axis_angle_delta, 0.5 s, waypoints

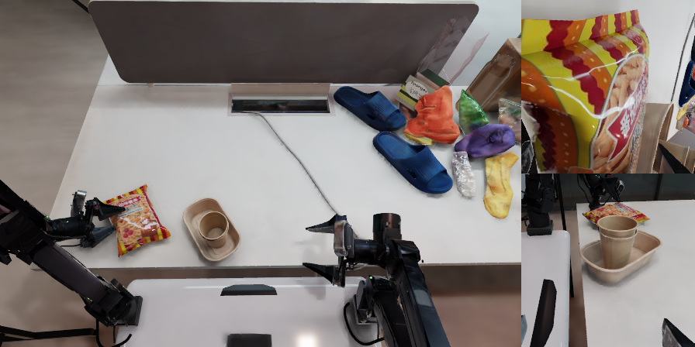R 117 -148 142, 17 97 -19, 98 -18 -1, 83. L 232 367 46, 44 -72 -54, 30 -44 84, 81. Camera -127 -15 869, 53 -2 -85, -2 -100 2

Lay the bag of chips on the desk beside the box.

right position: 0.0 0.0 0.0; gripper: 8.4
left position: -1.7 3.0 2.8; rotation: 0.99 -0.14 0.09 0.1; gripper: 8.2
